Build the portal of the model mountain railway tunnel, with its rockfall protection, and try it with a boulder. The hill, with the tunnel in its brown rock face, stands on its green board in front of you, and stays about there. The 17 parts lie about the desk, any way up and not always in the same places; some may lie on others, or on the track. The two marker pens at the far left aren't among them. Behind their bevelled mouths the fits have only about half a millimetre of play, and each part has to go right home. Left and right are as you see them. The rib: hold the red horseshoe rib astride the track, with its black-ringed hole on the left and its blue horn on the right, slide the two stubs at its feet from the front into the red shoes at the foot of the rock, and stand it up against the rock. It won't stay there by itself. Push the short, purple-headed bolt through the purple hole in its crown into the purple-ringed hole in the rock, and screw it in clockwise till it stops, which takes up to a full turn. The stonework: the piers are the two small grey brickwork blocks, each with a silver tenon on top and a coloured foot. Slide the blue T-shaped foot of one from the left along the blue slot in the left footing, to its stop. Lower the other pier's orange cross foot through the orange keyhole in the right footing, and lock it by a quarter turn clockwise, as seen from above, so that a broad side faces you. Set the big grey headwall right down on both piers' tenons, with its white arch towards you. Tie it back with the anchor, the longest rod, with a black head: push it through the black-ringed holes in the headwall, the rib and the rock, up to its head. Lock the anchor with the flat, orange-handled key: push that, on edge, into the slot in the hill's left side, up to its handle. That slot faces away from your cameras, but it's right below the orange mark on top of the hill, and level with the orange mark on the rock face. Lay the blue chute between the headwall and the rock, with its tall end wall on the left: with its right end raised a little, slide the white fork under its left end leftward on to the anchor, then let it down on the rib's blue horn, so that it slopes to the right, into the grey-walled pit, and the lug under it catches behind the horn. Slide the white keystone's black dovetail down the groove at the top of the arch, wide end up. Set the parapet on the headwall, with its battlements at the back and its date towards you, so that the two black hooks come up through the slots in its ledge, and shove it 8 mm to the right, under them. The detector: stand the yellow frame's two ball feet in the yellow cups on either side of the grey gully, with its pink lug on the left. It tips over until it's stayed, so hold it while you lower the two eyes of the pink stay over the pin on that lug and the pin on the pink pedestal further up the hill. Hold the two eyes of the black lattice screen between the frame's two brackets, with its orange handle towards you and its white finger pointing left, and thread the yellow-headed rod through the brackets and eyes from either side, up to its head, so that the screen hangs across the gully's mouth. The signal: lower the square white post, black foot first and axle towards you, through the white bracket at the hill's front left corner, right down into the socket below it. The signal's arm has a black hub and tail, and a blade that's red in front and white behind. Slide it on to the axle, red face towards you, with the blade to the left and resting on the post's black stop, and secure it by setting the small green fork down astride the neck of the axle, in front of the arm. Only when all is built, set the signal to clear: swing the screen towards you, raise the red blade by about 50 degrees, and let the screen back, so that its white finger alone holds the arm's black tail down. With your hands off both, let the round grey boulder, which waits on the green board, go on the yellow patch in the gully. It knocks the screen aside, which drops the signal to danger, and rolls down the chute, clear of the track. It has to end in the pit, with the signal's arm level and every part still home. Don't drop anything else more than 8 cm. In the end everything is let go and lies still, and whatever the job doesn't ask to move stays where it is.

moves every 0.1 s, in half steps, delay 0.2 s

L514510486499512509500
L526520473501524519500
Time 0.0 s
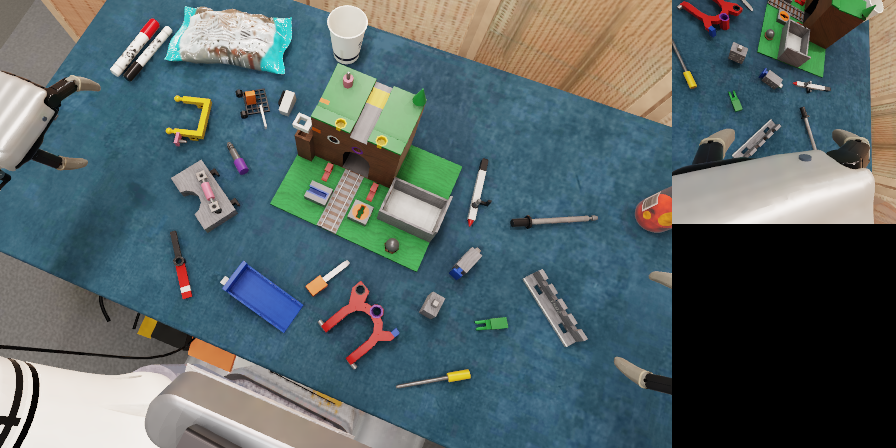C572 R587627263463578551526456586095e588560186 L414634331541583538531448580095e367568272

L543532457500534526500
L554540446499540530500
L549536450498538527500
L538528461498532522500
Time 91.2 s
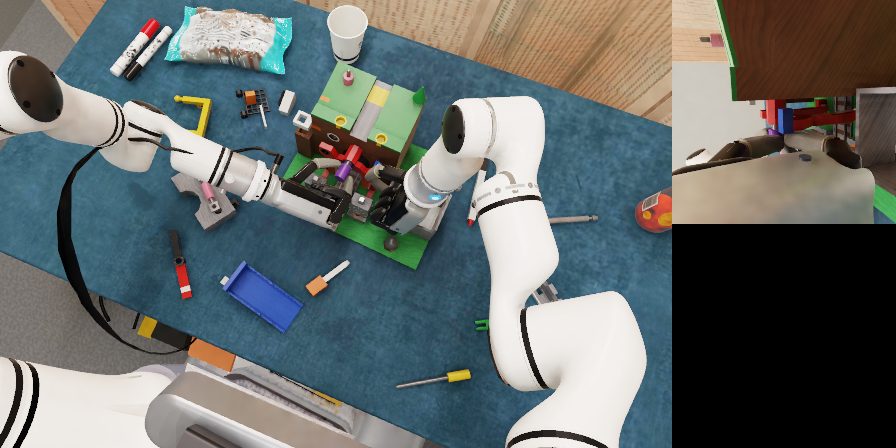C572 R513665325427529562525596484000e545595255 L504665327568516572558547434019e426582309

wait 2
L501500502508500514490
L501500502513500527490
L500500504515500533490
L500500506518500534490
L500500506518498534490
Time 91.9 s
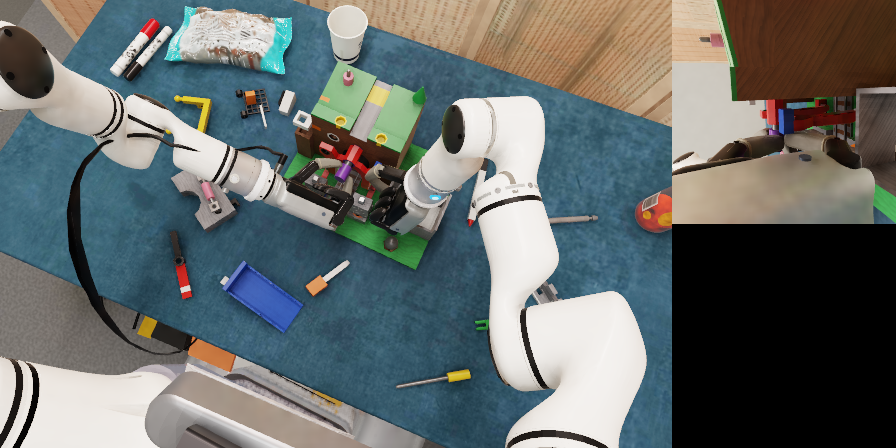C572 R513665325427529562525596484000e545595255 L504665327565521573551559437019e429573310

L500500504518498534490
L500500504518500534490
L500500504518500534490
L499500503515498533490
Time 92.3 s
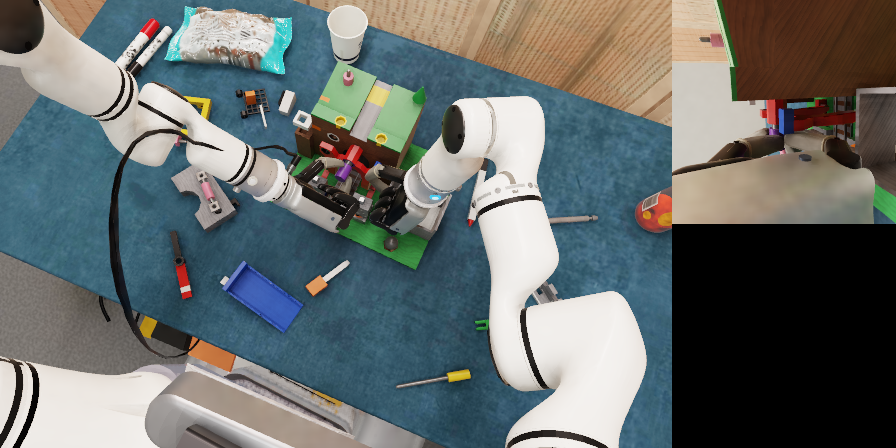C572 R513665325427529562525596484000e545595255 L504665327559527576534577446019e437560310

L499498503515498533490
L499498503518500534490
L499500503518502534490
L499500503510502520490
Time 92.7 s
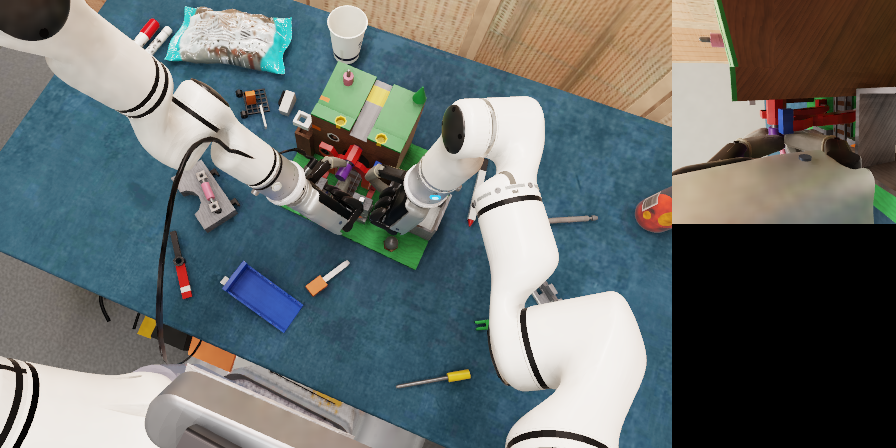C572 R513665325427529562525596484000e545595255 L504665327552532580516588455019e449551306

L498500501505504507490
hold
hold
hold
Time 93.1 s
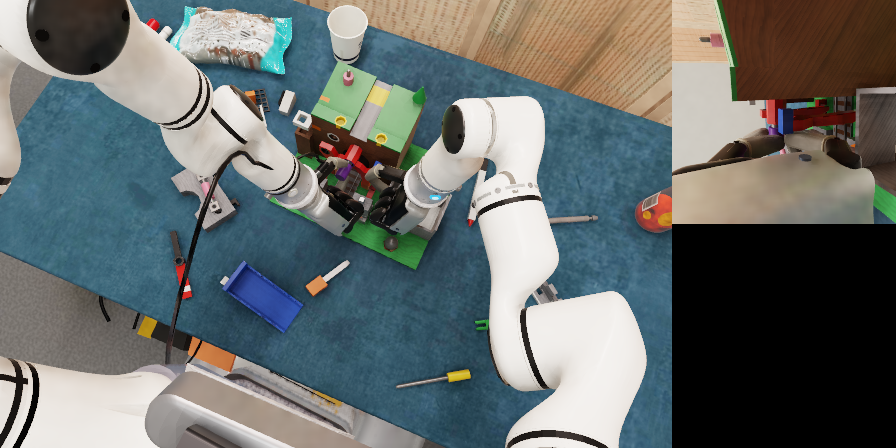C572 R513665325427529562525596484000e545595255 L504665327550532580507591459019e459548300

L498500501500500500517
L498500501500500500517
L498500501500500500512
hold
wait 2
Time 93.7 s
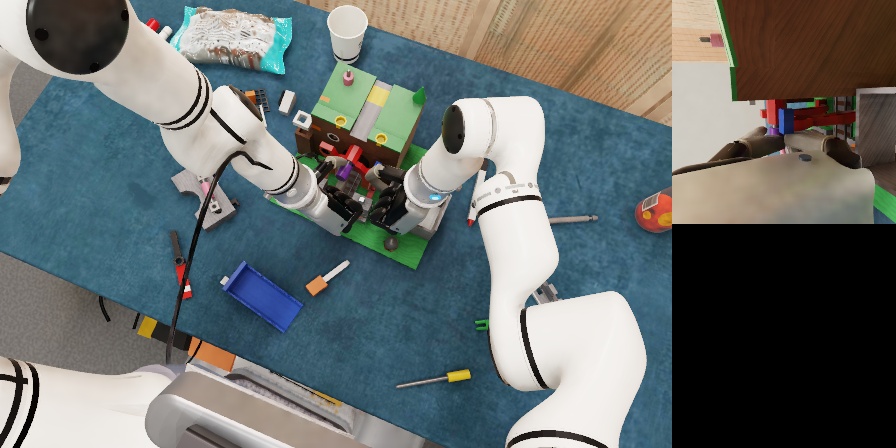C572 R513665325427529562525596484000e545595255 L504665327550532581507591459023e457548301

L502500499493500483500
L502500499484500465500
L491502506475492454500
L496500501472496447500
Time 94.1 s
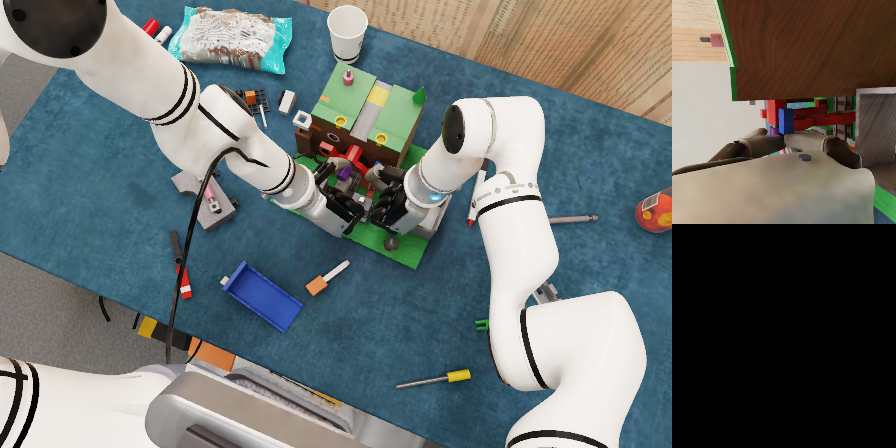C572 R513665325427529562525596484000e545595255 L504665327554530578517587454023e449553305

L497500497471498443500
L498502490471502445500
L498502490474502450500
L500502489476502456500
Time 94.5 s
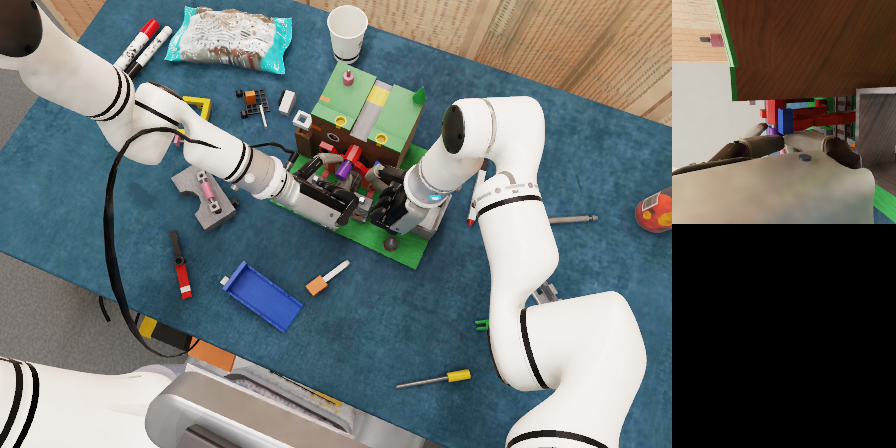C572 R513665325427529562525596484000e545595255 L503665328563522574548564440024e431569311

L500502489486502475500
L502500488494502491500
L502500495
L501502497
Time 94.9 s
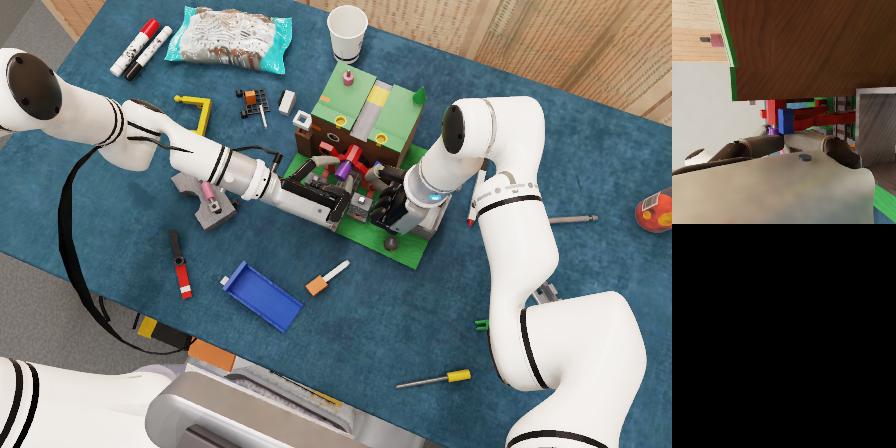C572 R513665325427529562525596484000e545595255 L503665327567517572558548434025e426583308

L500502496
L500502496
hold
hold
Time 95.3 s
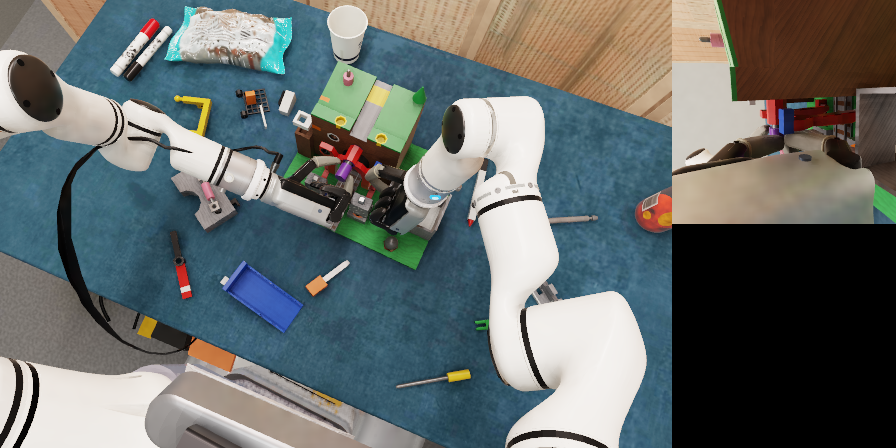C572 R513665325427529562525596484000e545595255 L503665327568517572559547434025e426584308

hold
hold
L500500500500500500472
L500500500500500500472
L501500502500500500485
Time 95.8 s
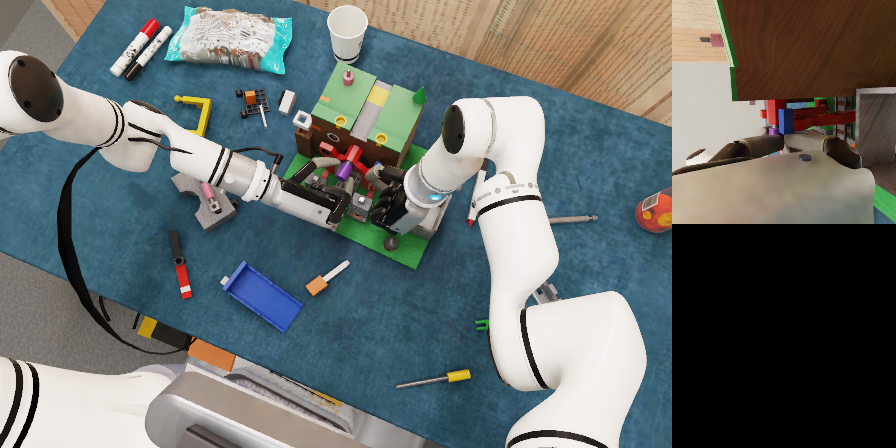C572 R513665325427529562525596484000e545595255 L503665327568517572558547434020e426584308

L501500502500500500486
L500500500500500500486
hold
hold
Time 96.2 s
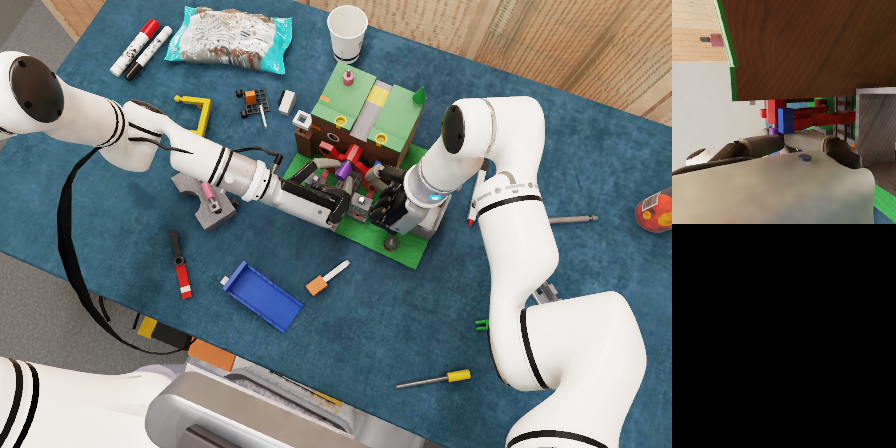C572 R513665325427529562525596484000e545595255 L503665327568517572558547434019e427581309

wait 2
L501498502508500514490
L501498504513500527490
L502498506517500532490
L503498507518500534490
L503498507518500534490
L502498506517500532490
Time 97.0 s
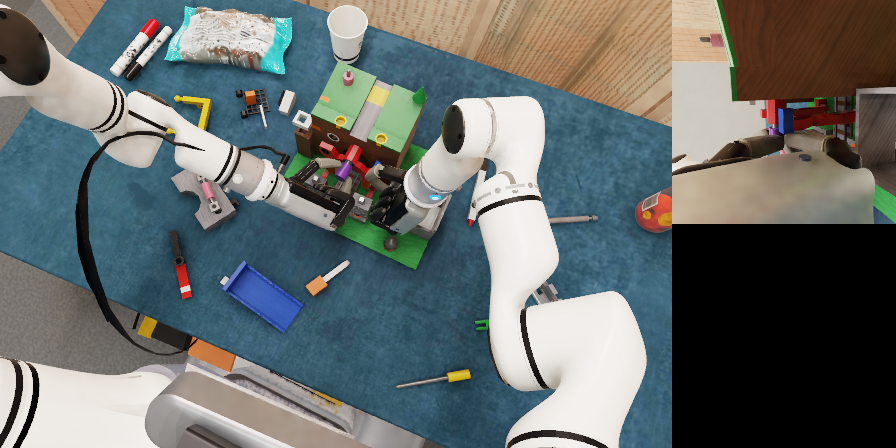C572 R513665325427529562525596484000e545595255 L503665327563523574547564439019e431569311

L502498506517500532490
L502498506518500534490
L501498504517500532490
L501498504517500532490
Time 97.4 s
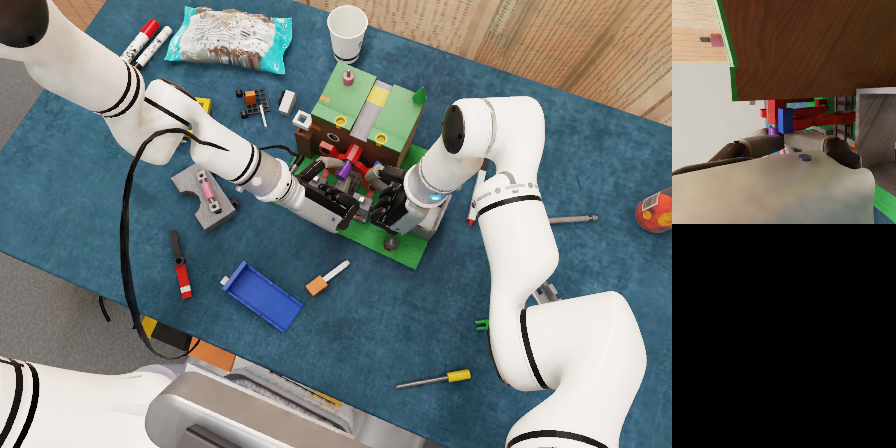C572 R513665325427529562525596484000e545595255 L504665327558529576529580448019e441557309

L501498504517500532490
L501498504520500533490
L501498504513502521490
L501498504505502507490
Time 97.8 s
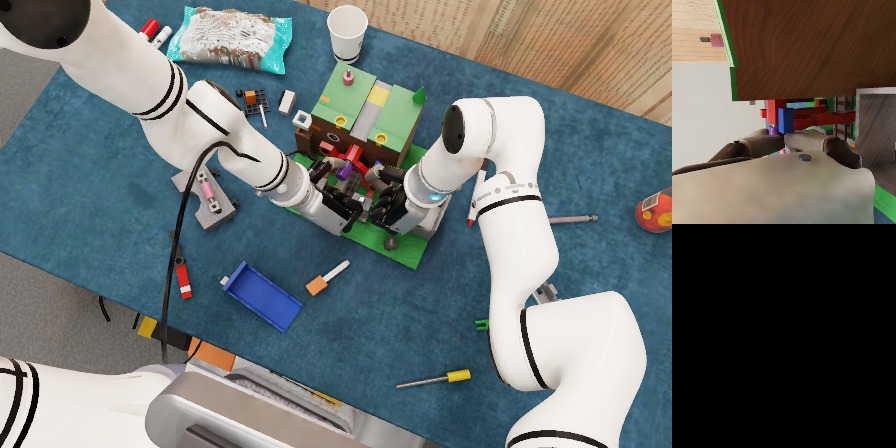C572 R513665325427529562525596484000e545595255 L504665327550533581510590457019e453549304

L501500504
L501500504
L501498504
L501498504
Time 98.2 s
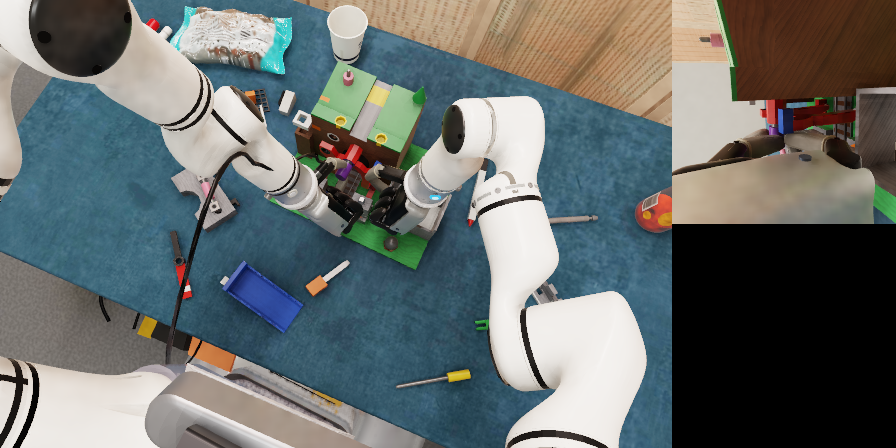C572 R513665325427529562525596484000e545595255 L504665327549533581507591459019e459547300

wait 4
L501500502502500499517
L501500502502500499517
L501498502500500500512
hold
L502500495
L500502496
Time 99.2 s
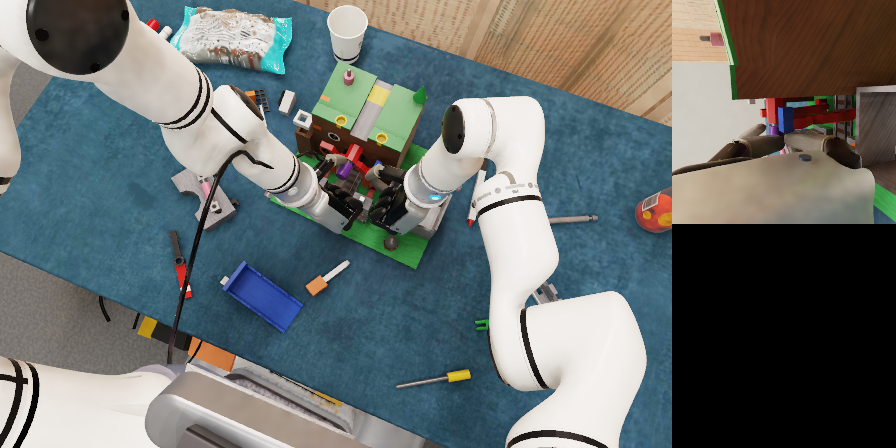C572 R513665325427529562525596484000e545595255 L504665328549532581507591460023e458548301

L499502496491500482500
L497502497482500466500
L490500506473492455500
L496498501472496447500
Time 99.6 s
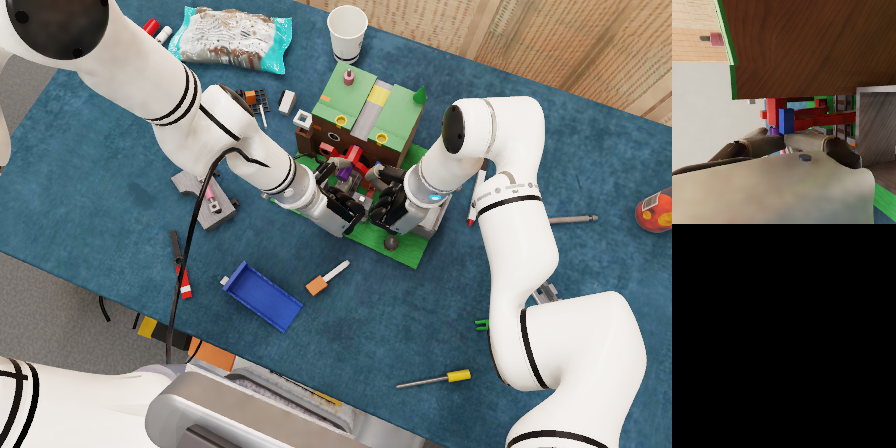C572 R513665325427529562525596484000e545595255 L504666327554530578517587454023e449553305

L497500497471498445500
L496504491471500445500
L496502489474502450500
L497502486476502456500
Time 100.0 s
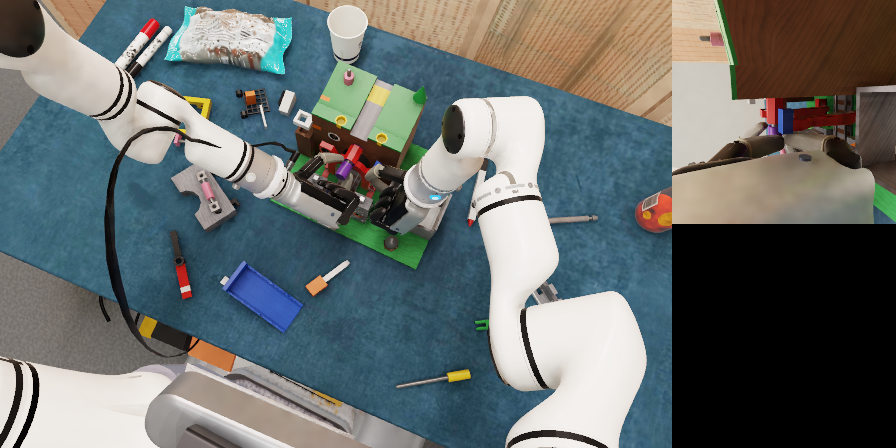C572 R513665325427529562525596484000e545595255 L504665328563521574548564441024e432568311

L497502488486502475500
L499502487494502491500
L500500496
hold
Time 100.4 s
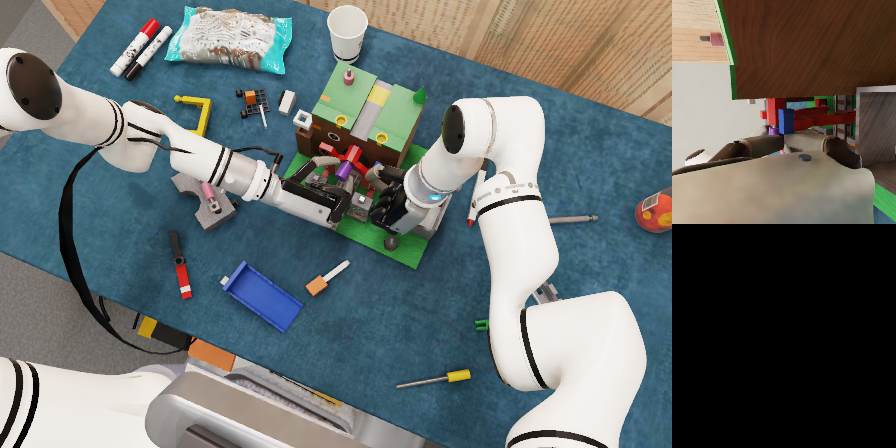C572 R513665325427529562525596484000e545595255 L503665327567516572559548435025e426583308

hold
hold
L501500497498502501472
L501500497498500501472
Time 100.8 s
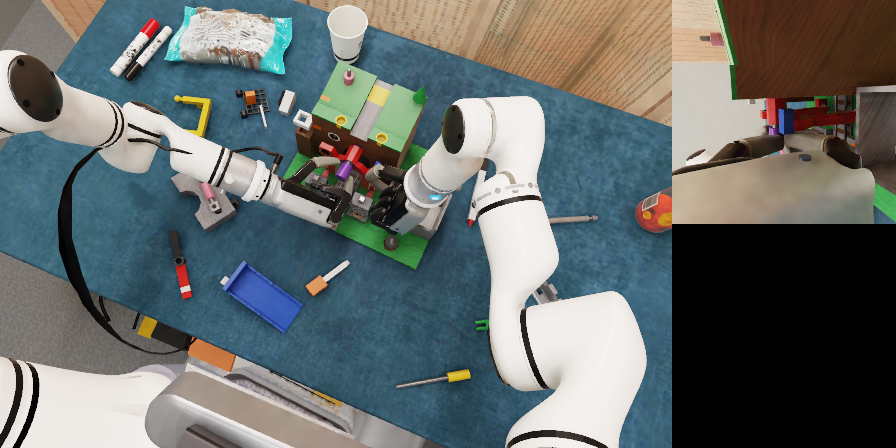C572 R513665325427529562525596484000e545595255 L503665327567516572559547435025e426584308

L500500500500500500485
L500500500500500500485
L500500500500500500485
hold
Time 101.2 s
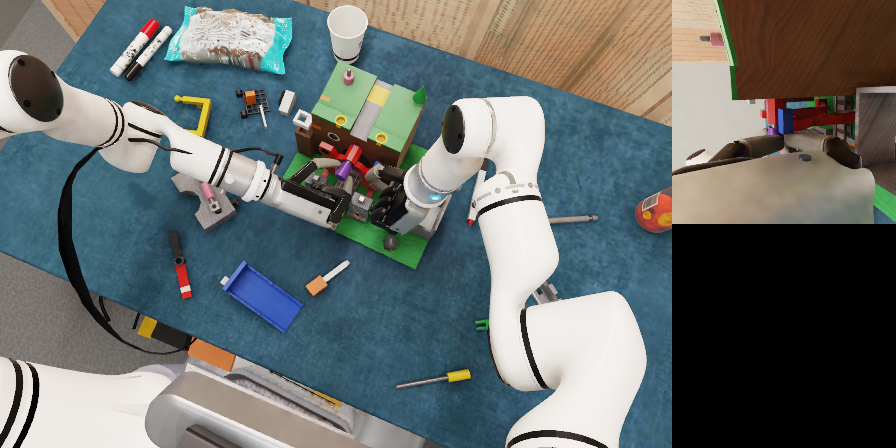C572 R513665325427529562525596484000e545595255 L503665327567517572559547434020e427581309

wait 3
L501500502508500514490
L501500504513500527490
L502498506515500533490
L503498507518502534490
L502500506518500534490
L502498506517500532490
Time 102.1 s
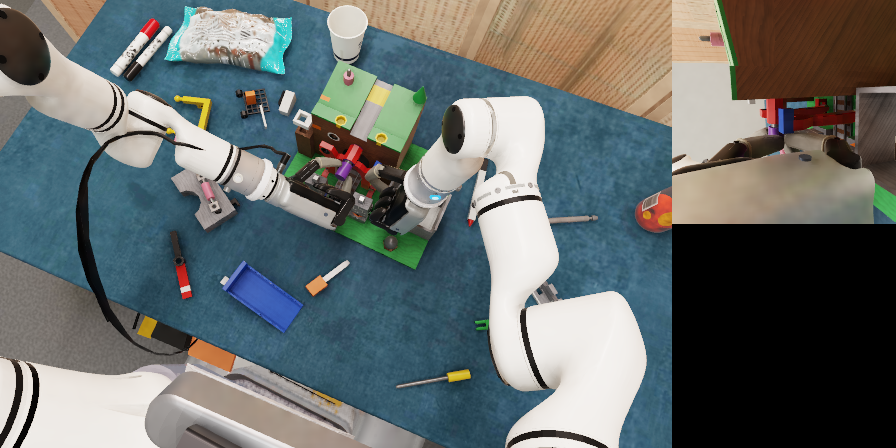C572 R513665325427529562525596484000e545595255 L503665327563523574547564439019e431569311

L502498506517500532490
L501498504518500534490
L501498504518500534490
L501498504517500532490
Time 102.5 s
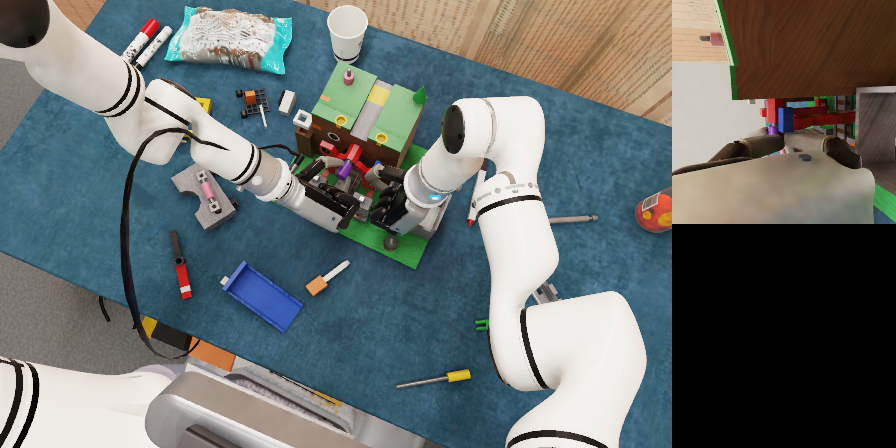C572 R513665325427529562525596484000e545595255 L504665327557529577529580448019e441557309

L501498504517500532490
L501500504518500534490
L501500504512502519490
L501500504507504506490
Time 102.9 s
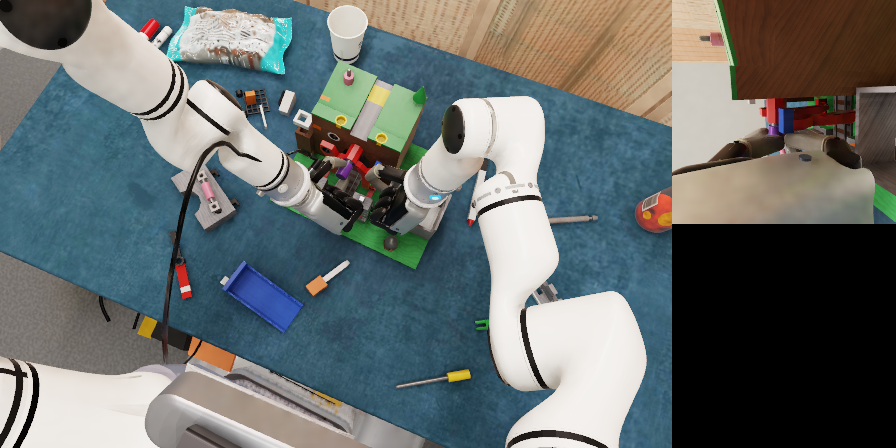C572 R513665325427529562525596484000e545595255 L504665327549533581510590457019e453549304

hold
hold
hold
hold
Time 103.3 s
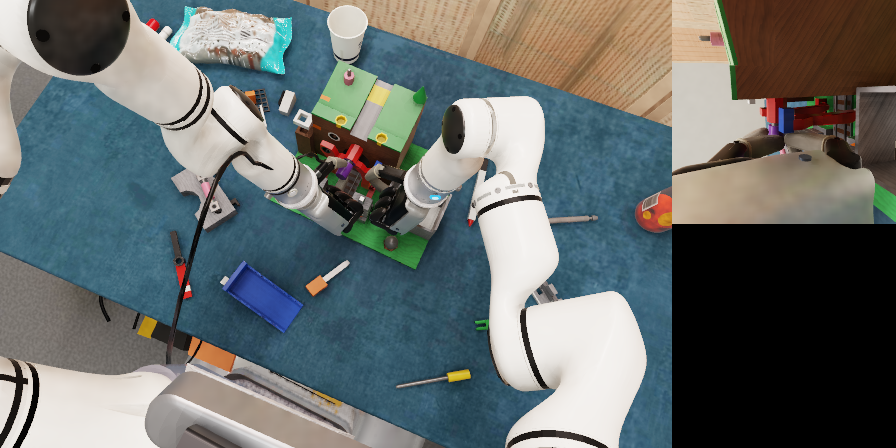C572 R513665325427529562525596484000e545595255 L504665327549532581507591459019e459548300

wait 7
L501500502500500500516
L501498502500500500516
L501500502500500500513
L501500502500500500505
hold
hold
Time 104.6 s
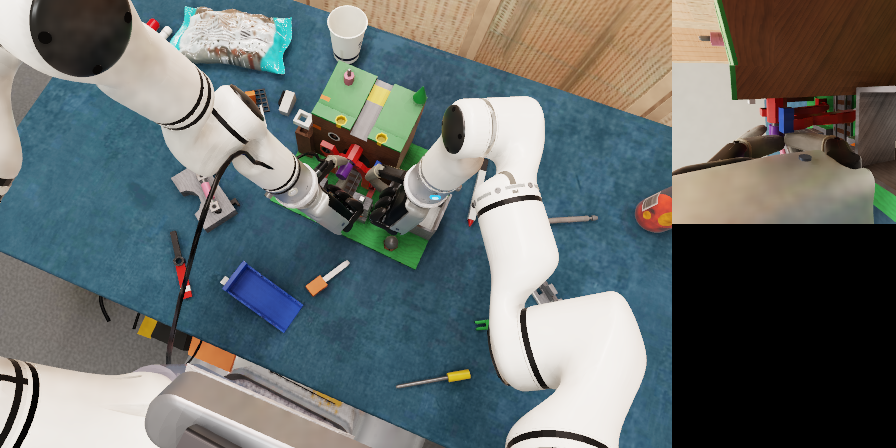C572 R513665325427529562525596484000e545595255 L504665328549532581507591459023e459548300

hold
R501500502 L500500500491500482500
L499500498484500465500
L492498507477494453500
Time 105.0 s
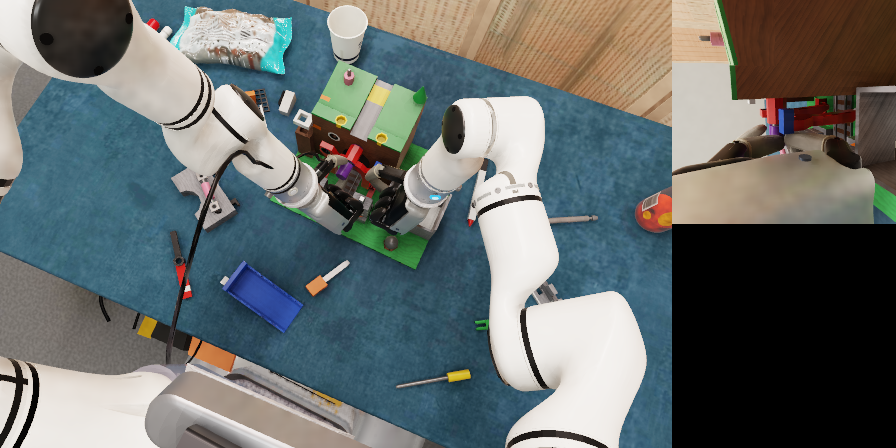C572 R513665325427529562525596484000e545595255 L505665326553532579510590457023e454550303

L496498506472496447500
L494500500471498445500
L494504491470500445500
L496504489474502450500
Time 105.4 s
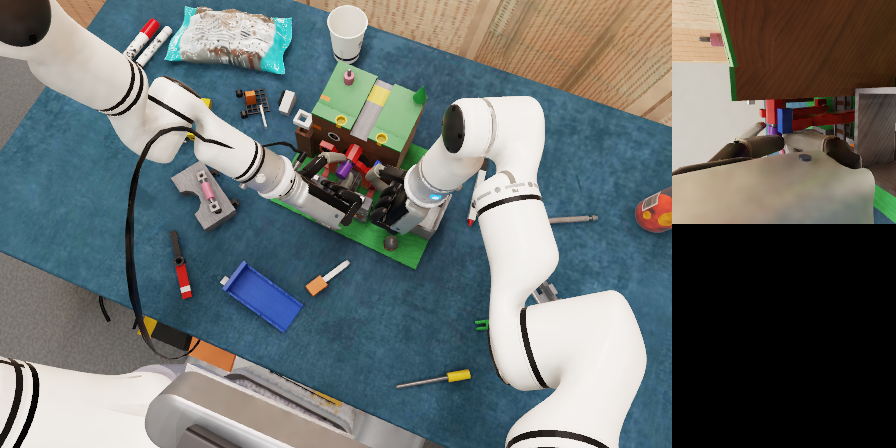C572 R513665325427529562525596484000e545595256 L504665328561524575541572444024e435564310

R501500502e510490503 L496502489478502455500
Re510490503 L497502488486502475500
L498502490495502493500
hold
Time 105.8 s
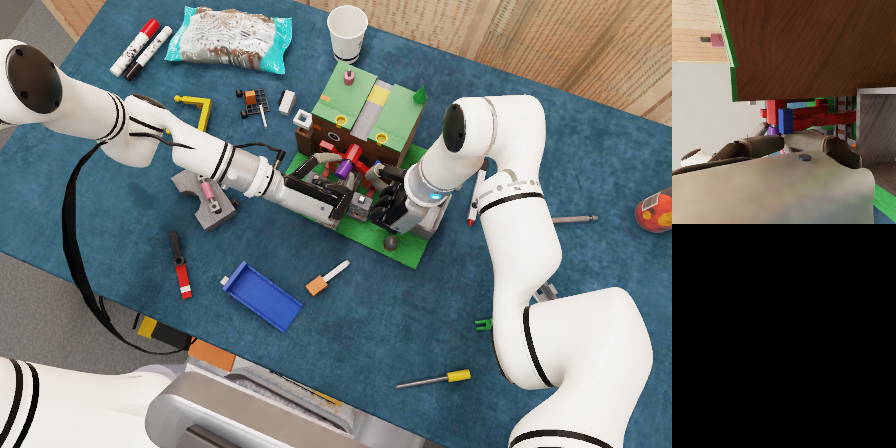C572 R513664325427529562524596485000e545594256 L503665327568516572558548434024e427582309

hold
hold
hold
hold
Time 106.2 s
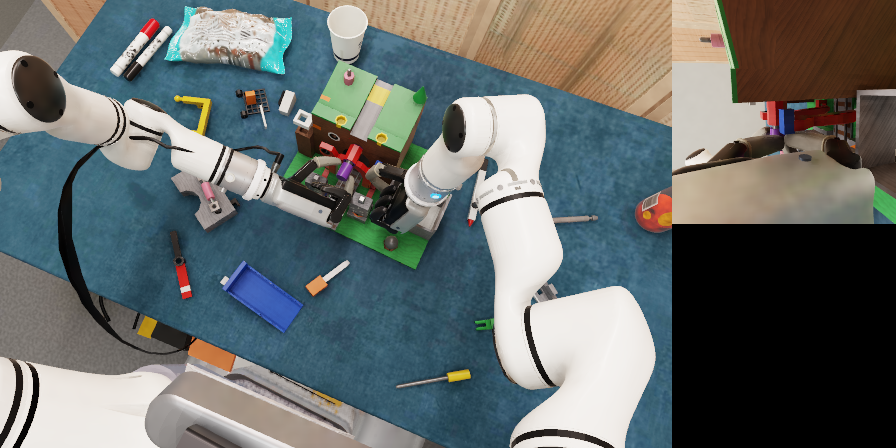C572 R513665325427529562525596484000e546594256 L504665327568516571558548434024e426584308

L500500500500500500472
L500500500500500500472
L500500500500500500486
L500500500500500500486
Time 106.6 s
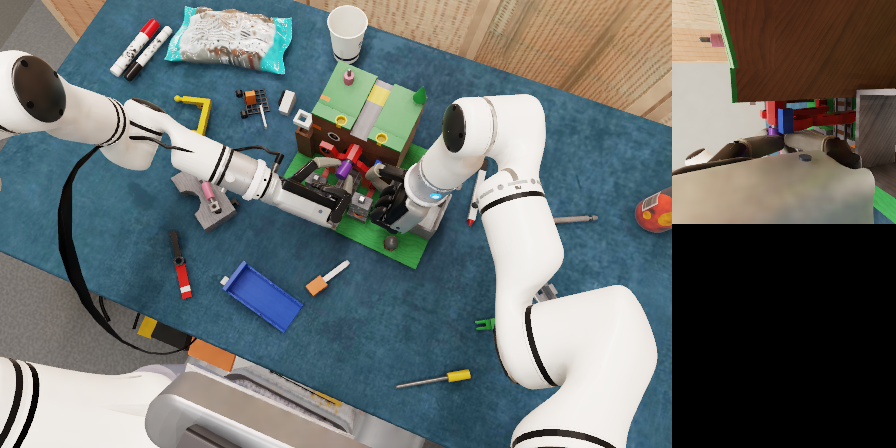C572 R513665325427529562525596484000e546594256 L504665327568516571558548434019e427582309

L500500500500500500486
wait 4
L501500502505500513490
L501500504513500527490
L500500506517500532490
L501500508517498532490
L501500508518498534490
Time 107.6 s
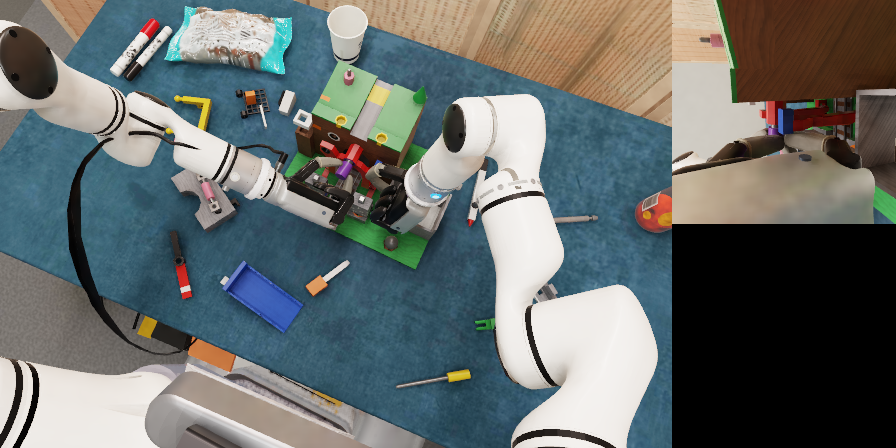C572 R513665325427529562525596484000e546594256 L504665327566521573550560437018e430573310

L500500506518500534490
L500500506518500534490
L500500506518498534490
L500500506518498534490
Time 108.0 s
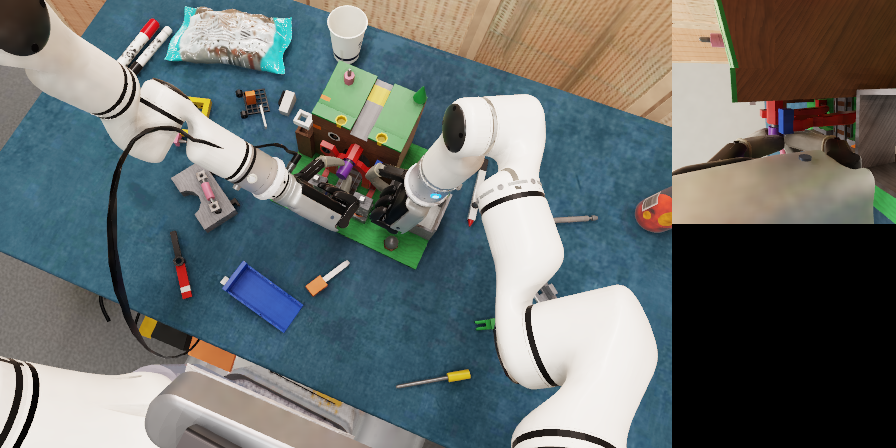C572 R513665325427529562525596484000e546594256 L504665327560527575534577445018e438560310

L500500506517500532490
L500500504517500532490
L500500504518500534490
L498500505513500521490
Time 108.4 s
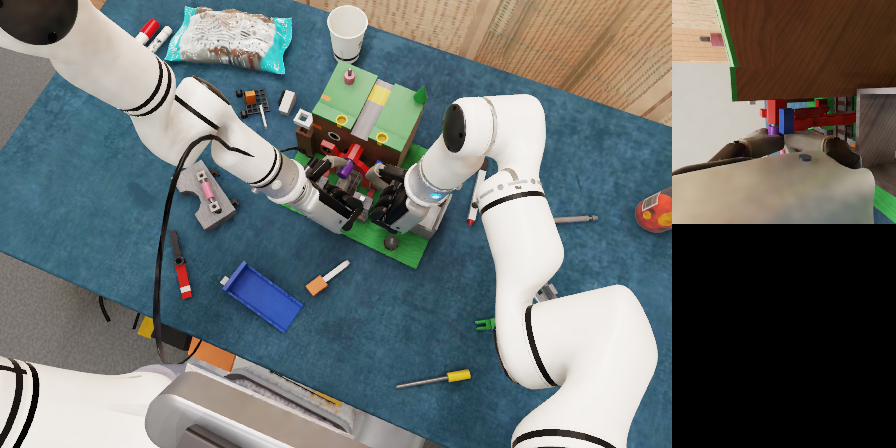C572 R513665325427529562525596484000e546594256 L504665327553532579515588454018e450551305

L498500505507504508490
L497500503
hold
hold
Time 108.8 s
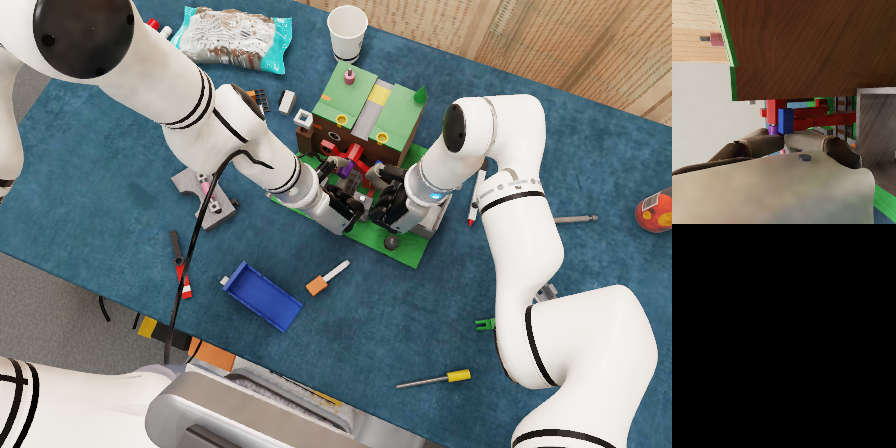C572 R513665325427529562525596484000e546594256 L504665327550532580507591459018e459548300

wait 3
L499500503500500500517
L499500503500500500517
L499500503500500500512
L503500497499500498505
L504500494
L501500497
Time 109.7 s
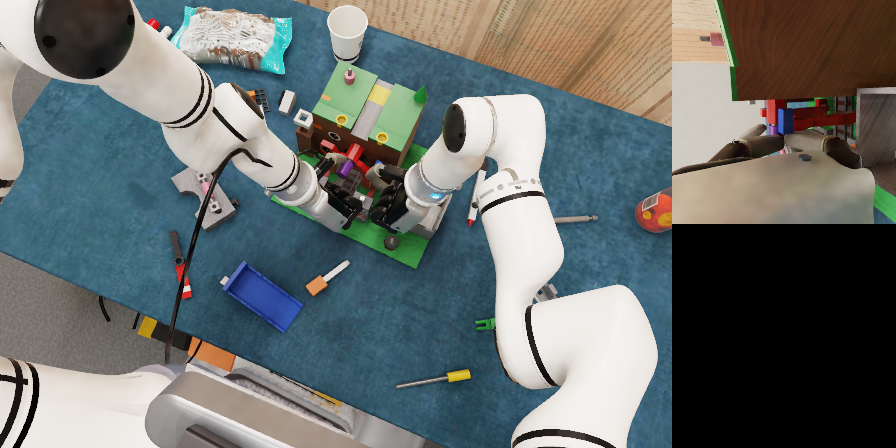C572 R513665325427529562525596484000e546594256 L504665328550532581507591460023e458548301

L501500497491500482500
L501500497482500466500
L493500505475496454500
L498498501472498447500
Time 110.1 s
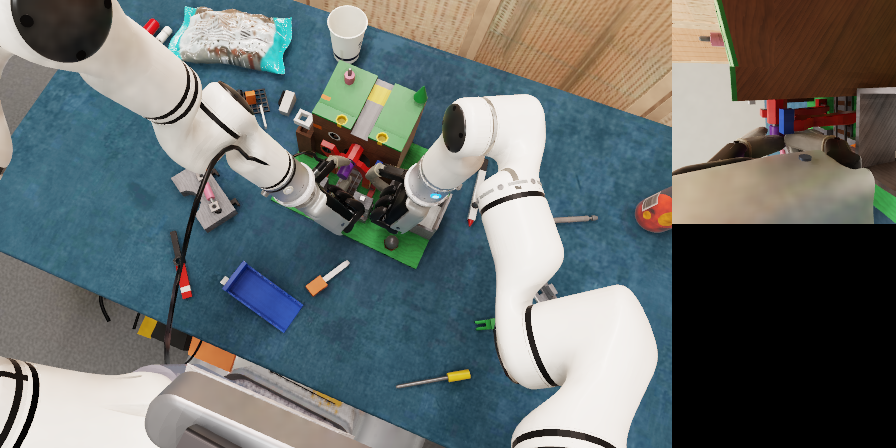C572 R513665325427529562525596484000e546594256 L504665328554531578517587454023e450553305

L497500497471498445500
R501500502 L499502492471500445500
L499502492476500449500
L499500492477500453500
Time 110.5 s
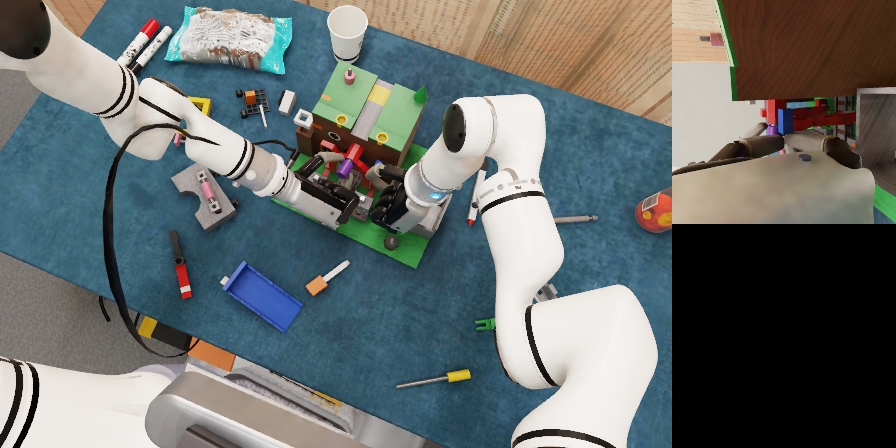C572 R513665325427529562525596484000e546593256 L504665329564523574547564440024e433568310

Re508492503 L501500491485500474500
Re508492503 L501500491496502491500
hold
hold
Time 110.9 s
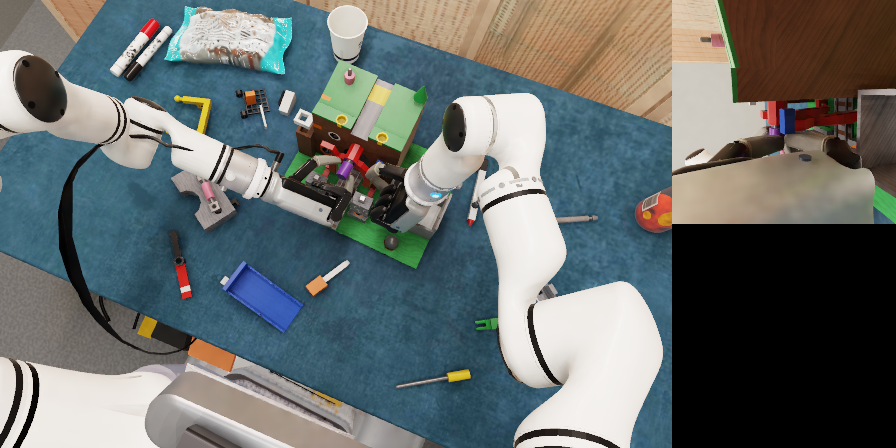C572 R513664326427529563525596485000e546593256 L504665327568517571558547433025e427583308

hold
hold
hold
L500500500500498500472
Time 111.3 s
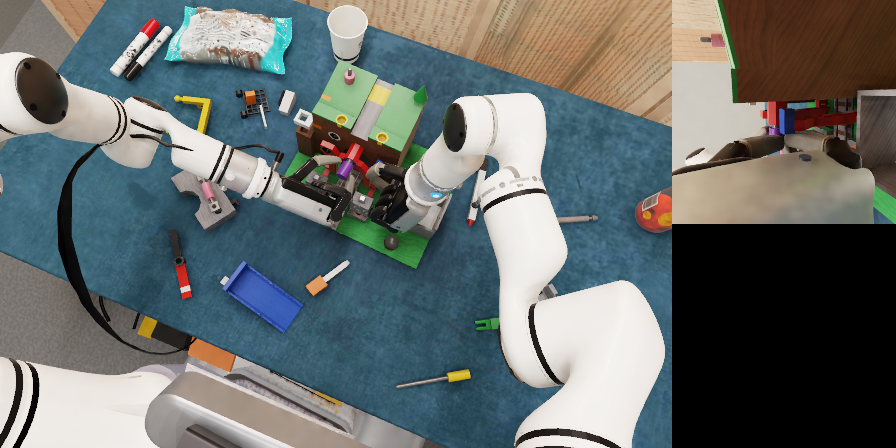C572 R513665325427529562525596484000e546593256 L504665327568517571558547433025e427584308

L500500500500500500472
L501500502500500500485
L500500500500500500485
L500500500500500500485
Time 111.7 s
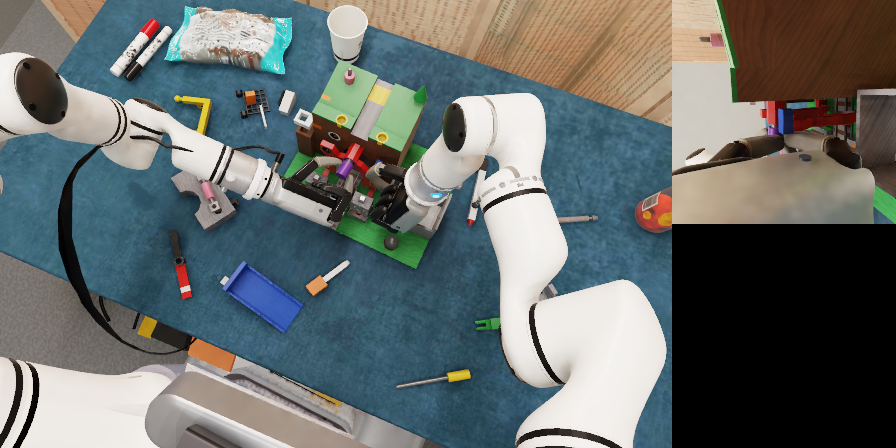C572 R513665325427529562525596484000e547592256 L504665327568517571558547433020e427583308

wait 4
L501500502508500514490
L501500502513500527490
L499498503515500533490
L499498503518500534490
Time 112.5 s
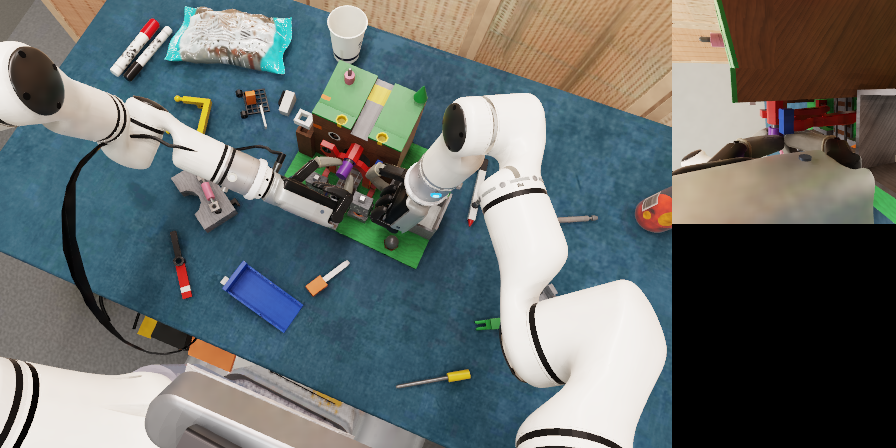C572 R513665325427529562525596484000e547592256 L504665327566519572554555436020e429577310

L500500504518500534490
L500500504517500532490
L499500503517500532490
L499498503516498535490
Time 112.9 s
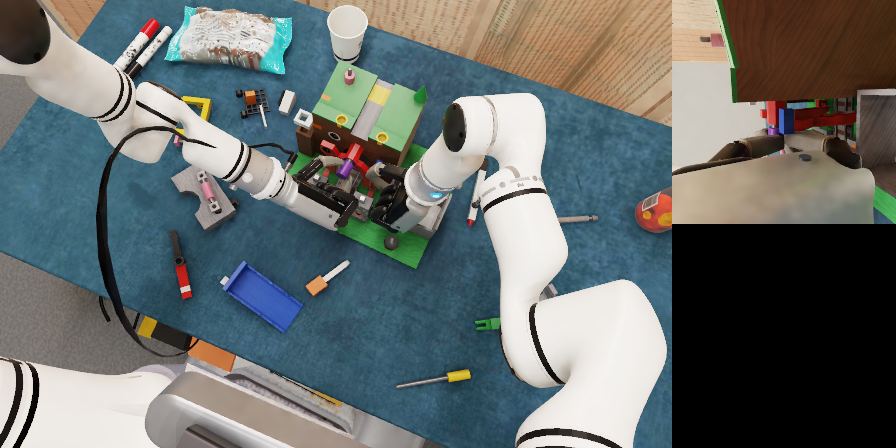C572 R513665325427529562525596484000e547592256 L504665327562525575538573443020e436563311

L501498502516498535490
L499500503518500534490
L499500503517502532490
L499500503517500532490
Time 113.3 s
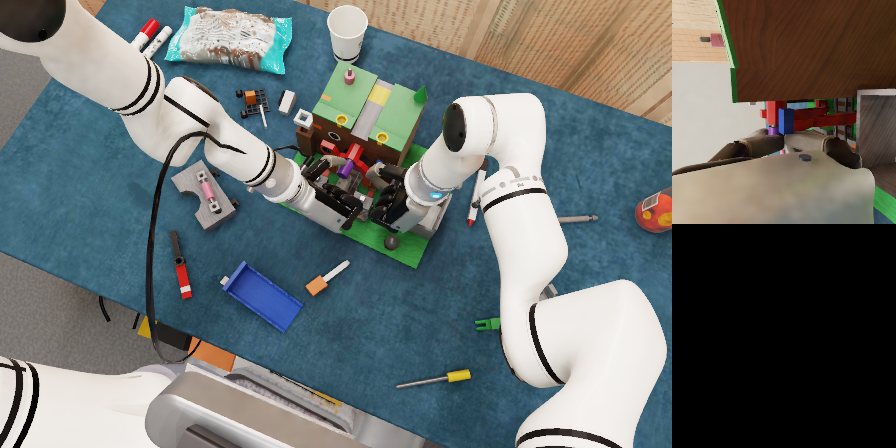C572 R513665325427529562525596484000e547592256 L504665327554531578520586453020e448553306

L498500501513502521490
L500500500505502507490
hold
hold
